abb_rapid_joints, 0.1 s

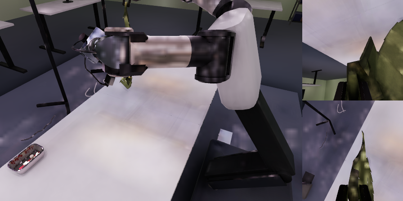R joints -134 -37 60 -48 -68 109 14, 519 -105 548, 42 -23 -88, -84 -46 -28, 12. L joints -102 68 -87 -80 141 67 1, 389 103 281, -22 -61 -76, 92 -39 4, 12. Camera -84 792 755, 36 -70 -61, -89 -46 0
T_ROB_R: MoveAbsJ [-134.4,-36.6,59.8,-48.4,-67.6,109.4,13.9], vmax, fine, tool0;
T_ROB_R: g_MoveTo 11.9;
T_ROB_L: MoveAbsJ [-102.0,68.4,-86.9,-80.1,140.5,66.9,1.4], vmax, fine, tool0;
T_ROB_L: g_MoveTo 11.9;

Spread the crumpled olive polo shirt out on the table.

T_ROB_R: g_MoveTo 8.5;
T_ROB_L: MoveAbsJ [-108.7,71.1,-87.4,-82.8,134.7,69.4,-0.3], vmax, fine, tool0;
T_ROB_L: g_MoveTo 7.7;
